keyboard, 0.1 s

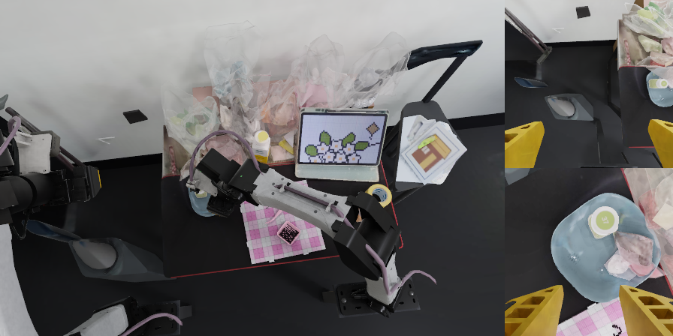R -100 793 251, -37 92 13, 30 -1 95, 50. L -383 568 212, -7 88 47, 99 1 12, 94. Camera 882, -1 92 39, 100 1 0

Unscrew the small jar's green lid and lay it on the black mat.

R> a8 f1 w3
